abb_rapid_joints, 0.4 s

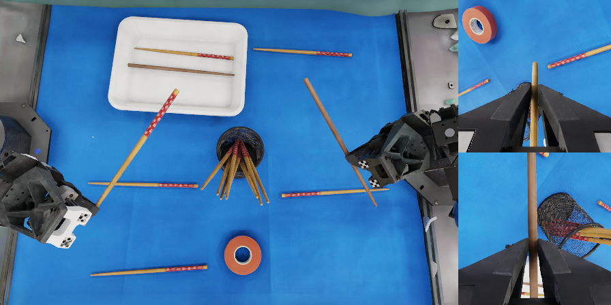R joints 8 -36 51 -1 47 -118, -31 -210 179, -4 47 -88, -58 71 41, 5. L joints -25 -28 35 0 56 98, -123 190 229, -19 -41 -89, 49 75 -44, 4. Camera -133 2 665, 21 -1 -98, 2 -100 2
T_ROB_R: MoveAbsJ [7.8,-36.2,51.1,-0.9,46.7,-117.7], vmax, fine, tool0;
T_ROB_R: g_MoveTo 5.3;
T_ROB_L: MoveAbsJ [-24.9,-28.2,35.2,0.2,55.6,98.0], vmax, fine, tool0;
T_ROB_L: g_MoveTo 3.6;

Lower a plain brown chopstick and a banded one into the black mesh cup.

T_ROB_R: MoveAbsJ [6.4,-36.5,47.8,-0.8,39.8,-101.5], vmax, fine, tool0;
T_ROB_R: g_MoveTo 0.0;
T_ROB_L: MoveAbsJ [-19.1,-27.9,30.4,0.0,50.9,85.7], vmax, fine, tool0;
T_ROB_L: g_MoveTo 0.0;
